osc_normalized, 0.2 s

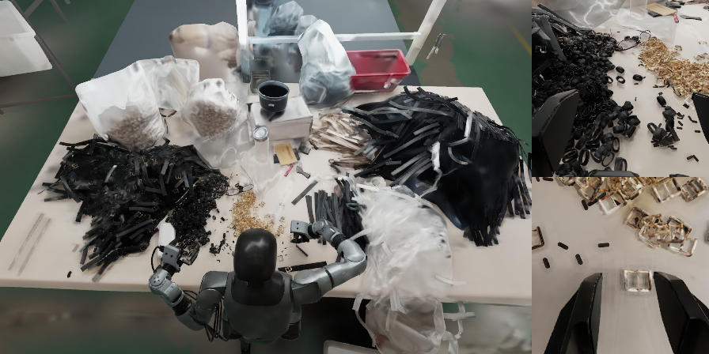R 252 -119 33, 2 64 -77, 100 -6 -3, 36. L 158 281 149, 90 -34 -27, -35 -94 0, 82. Camera -153 -23 1159, 52 3 -85, 6 -100 1

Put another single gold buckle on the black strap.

[-0.008, 0.003, -0.003, -0.005, -0.002, 0.019, 0.10, 0.000, 0.000, 0.000, 0.000, 0.000, 0.000, -1.00]
